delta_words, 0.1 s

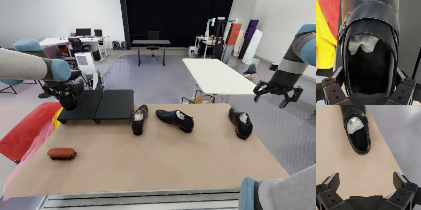R 500 320 461, 0 100 0, 88 0 -47, 85. L -508 384 598, -1 97 23, 98 -3 17, 72. Camera 573, 1 59 81, 100 -1 0

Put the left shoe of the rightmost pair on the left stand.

R right 0 L left 15 up 2 near 10 tipaway 1 close 40
